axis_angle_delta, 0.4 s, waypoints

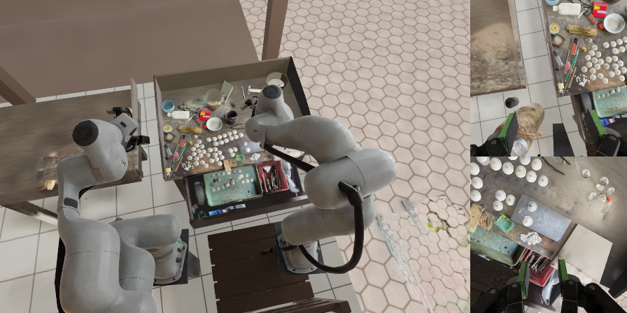R 473 -165 211, 16 4 -99, 62 -78 7, 40. L 344 360 384, 46 0 -89, 0 -100 0, 88. Camera -196 -5 1238, 47 -3 -88, -7 -100 0

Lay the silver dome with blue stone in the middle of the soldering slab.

right position: 5.1 6.4 -14.8; rotation: -0.19 0.45 0.87 20.3; gripper: 4.0
